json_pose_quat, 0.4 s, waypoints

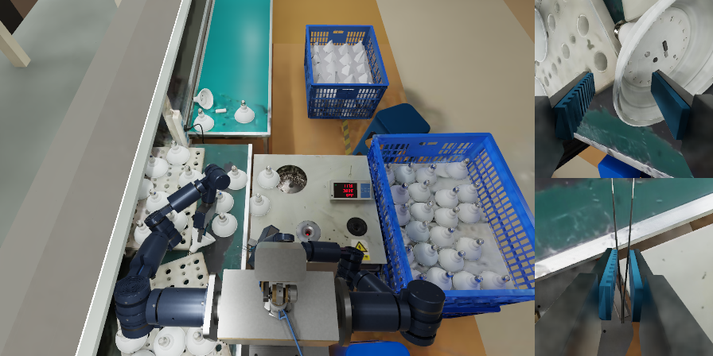R 282 101 135, 15 42 -89, 92 -38 -3, 9. L 331 318 162, -58 21 -78, 78 -13 -61, 43. Camera -137 19 1407, 52 2 -85, 2 -100 0
{"right": {"position": [0.282, 0.101, 0.135], "rotation": [0.141, -0.811, -0.538, -0.183], "gripper": 0.009}, "left": {"position": [0.331, 0.318, 0.162], "rotation": [0.282, -0.732, -0.597, 0.168], "gripper": 0.043}}

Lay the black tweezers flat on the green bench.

{"right": {"position": [0.253, 0.185, 0.117], "rotation": [0.166, -0.756, -0.603, -0.192], "gripper": 0.003}, "left": {"rotation": [0.284, -0.732, -0.597, 0.168]}}
